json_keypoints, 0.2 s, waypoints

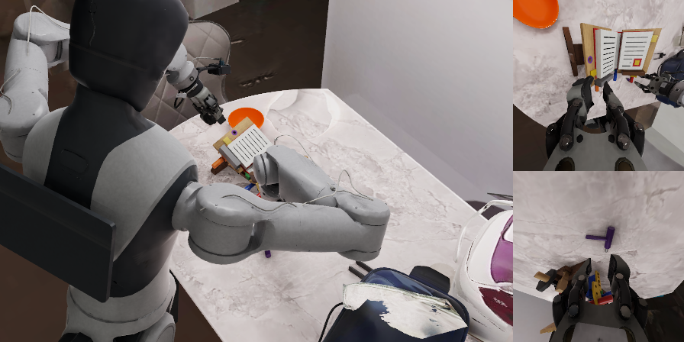R 329 -173 68, 1 2 -100, -71 71 1, 32. L 490 91 218, 22 -48 -85, -28 -86 41, 15. Camera -613 -669 1398, 60 35 -72, 50 -87 0
{"right": {"points": [327.3, -176.0, 188.2, 347.3, -191.6, 68.1, 310.5, -154.7, 68.5]}, "left": {"points": [463.9, 148.1, 320.2, 485.4, 75.4, 225.5, 495.4, 105.8, 211.0]}}

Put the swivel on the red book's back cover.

{"right": {"points": [323.2, -164.7, 180.3, 338.5, -182.1, 59.6, 303.9, -141.4, 61.2]}, "left": {"points": [463.8, 148.3, 320.0, 485.5, 76.0, 225.2, 495.2, 105.5, 211.0]}}
